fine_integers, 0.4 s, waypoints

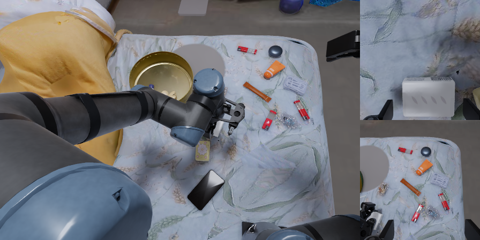R 371 -308 448, 50 1 -87, 2 -100 0, 88. L 394 -76 55, 11 -13 -99, -93 32 -15, 87. Camera 52 -32 777, 43 12 -90, 12 -99 -7
37133,-30843,44791,-30301,-269,-8038,8759,39412,-7556,5463,-17989,25407,-2641,8680

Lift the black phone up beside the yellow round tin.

37134,-30844,44791,-30302,-269,-8038,8760,30652,-7666,6900,-23926,21252,-1627,8760
